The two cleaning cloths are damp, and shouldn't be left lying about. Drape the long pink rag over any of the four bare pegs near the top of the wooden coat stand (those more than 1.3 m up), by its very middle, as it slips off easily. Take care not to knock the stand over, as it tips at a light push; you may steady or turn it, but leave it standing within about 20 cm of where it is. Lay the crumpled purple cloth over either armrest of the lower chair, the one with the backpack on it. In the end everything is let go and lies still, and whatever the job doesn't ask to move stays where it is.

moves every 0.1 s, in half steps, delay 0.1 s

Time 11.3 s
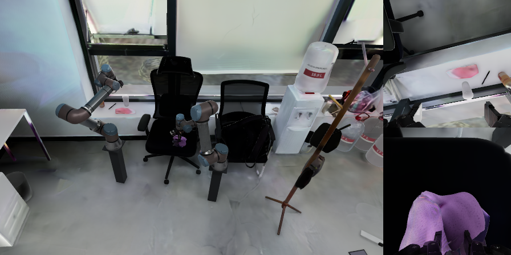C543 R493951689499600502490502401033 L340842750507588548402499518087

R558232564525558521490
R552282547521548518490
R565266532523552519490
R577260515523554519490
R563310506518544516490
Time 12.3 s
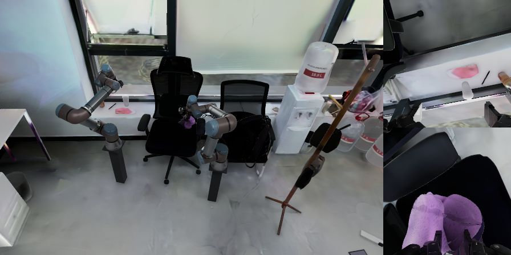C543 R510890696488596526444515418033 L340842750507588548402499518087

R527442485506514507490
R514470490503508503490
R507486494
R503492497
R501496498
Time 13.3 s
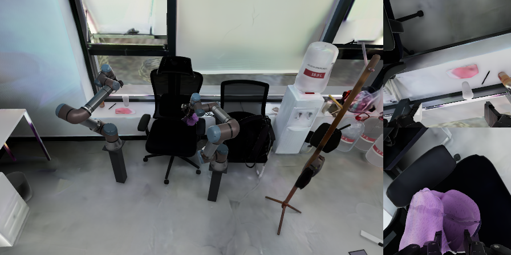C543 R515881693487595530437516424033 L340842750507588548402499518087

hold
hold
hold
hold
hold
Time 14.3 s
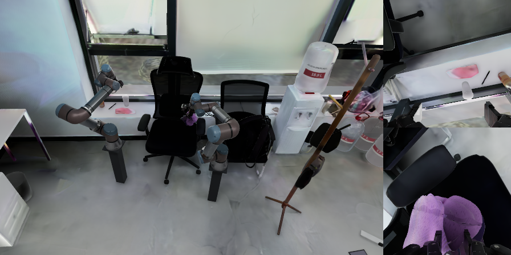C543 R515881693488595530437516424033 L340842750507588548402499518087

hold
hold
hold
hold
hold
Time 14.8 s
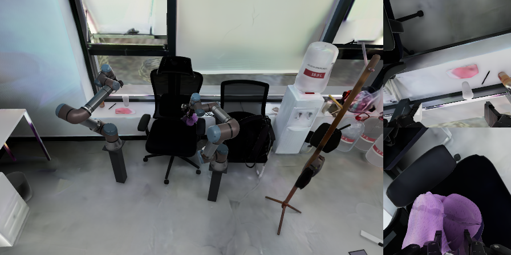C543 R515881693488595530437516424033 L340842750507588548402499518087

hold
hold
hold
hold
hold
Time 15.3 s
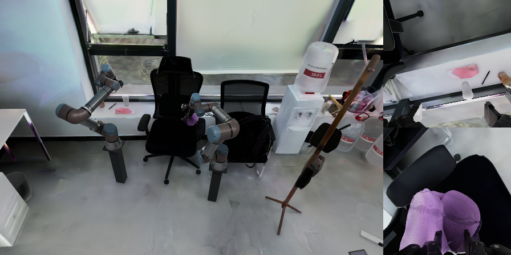C543 R515881693488595530437516424033 L340842750507588548402499518087

hold
hold
hold
hold
hold
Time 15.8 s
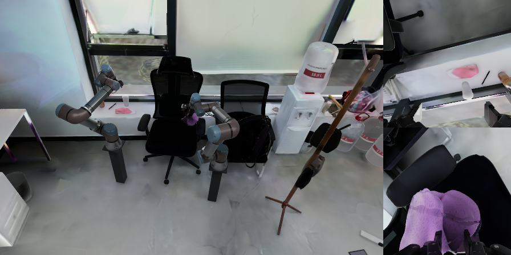C543 R515881693487595530437516424033 L340842750507588548402499518087

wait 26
R503500503
R514502509500496498490
R531506517499492494490
R552510529497486488490
R575514538494482485490
R597518545493478481490
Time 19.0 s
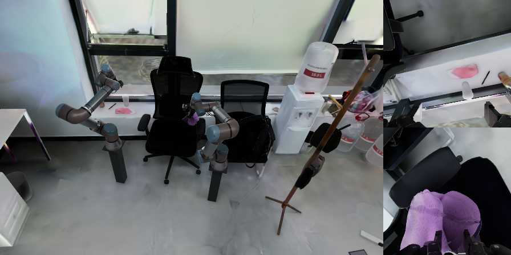C543 R519882696489595529440517422033 L340842750507588548402499518087

R617520550491472480490
R635522550489468478490
R649524549486466477490
R661524544482462477490
R669524538481460480490
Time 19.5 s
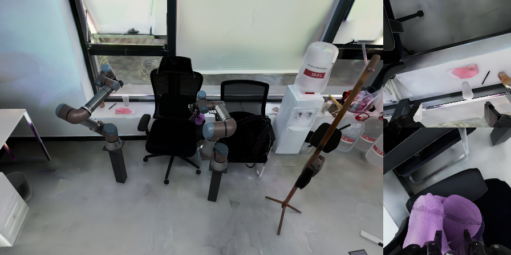C543 R535885702495597523453518414033 L340842750507588548402499518087

R674524531479458482490
R675524520478458487490
R673522510479458489490
R667520502480460492490
R657518494480462494490
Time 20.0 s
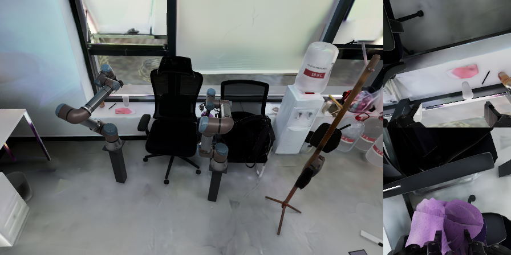C543 R563889707501599511476511403033 L340842750507588548402499518087

R643516489481464496490
R626514487484468500490
R607512485486472501490
R587508486488478501490
R563506487492484502490
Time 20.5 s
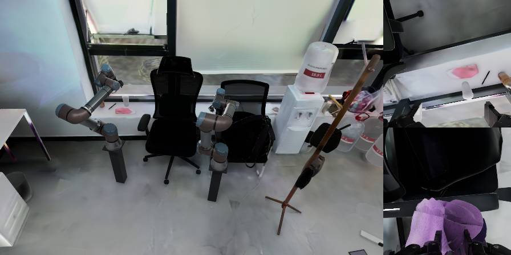C543 R583891705500600502493502400033 L340842750507588548402499518087

R541502492494490501490
R524502496496494501490
R514500499
R506500501
R504498499
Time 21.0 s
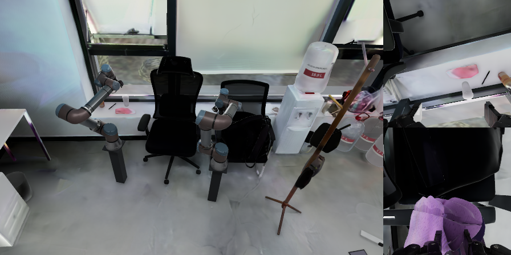C543 R588892704500600500497500400033 L340842750507588548402499518087

hold
hold
hold
hold
hold
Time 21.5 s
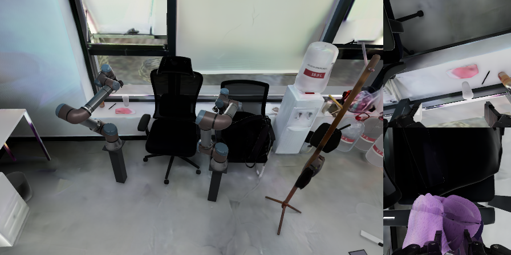C543 R588892704500600500498500400033 L340842750507588548402499518087

hold
hold
hold
hold
hold
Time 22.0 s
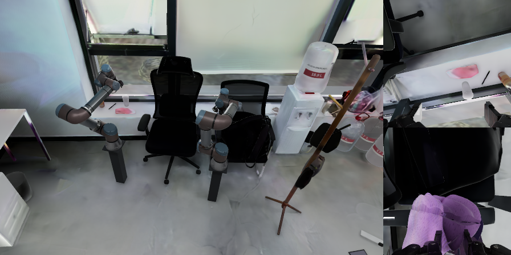C543 R588891704500600500498500400033 L340842750507588548402499518087

hold
hold
hold
hold
hold
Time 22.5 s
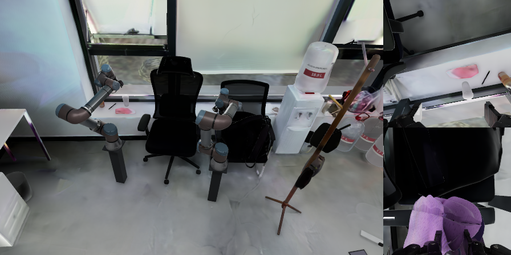C543 R588891704500600500498500400033 L340842750507588548402499518087

hold
hold
hold
hold
hold
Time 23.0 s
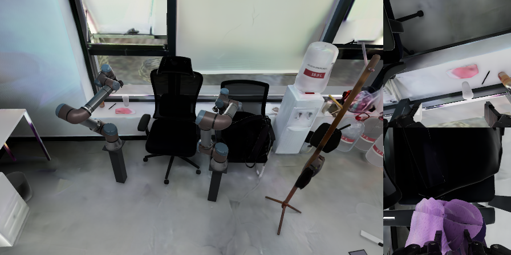C543 R588891704500600500498500400033 L340842750507588548402499518087

hold
hold
hold
hold
hold
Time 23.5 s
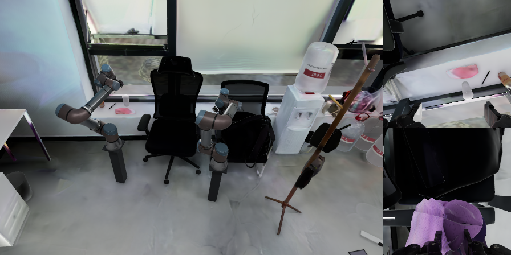C543 R588891704500600500498500400032 L340842750507588548402499518087

hold
hold
hold
hold
hold
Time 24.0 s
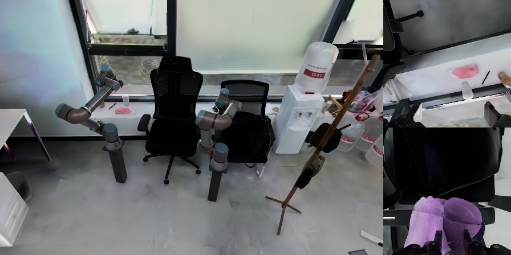C543 R588891704500600500498500400032 L340842750507588548402499518087

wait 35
R500512502
R503524503
R503526505
R503534505
R503538505
R503532503
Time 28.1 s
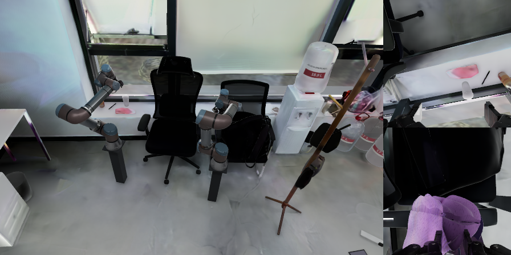C543 R588895704500600500498500400032 L340842750507588548402499518087

R503534503
R505534503
R505534503
R505534503
R503532503
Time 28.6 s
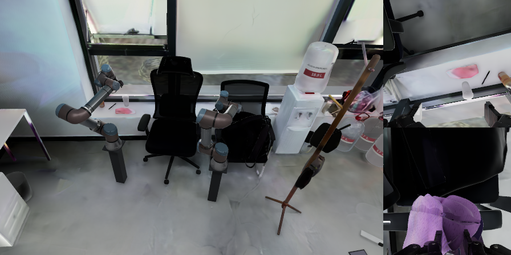C543 R589900705500600500498500400032 L340842750507588548402499518087

R503530503
R503528503
R503526503
R502524501502498500490
R502520501
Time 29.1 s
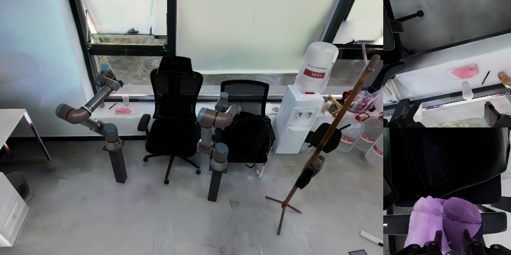C543 R589903705500600500498500400032 L340842750507588548402499518087

R502520500
R500516500
R500516500
R500514500
R500514500
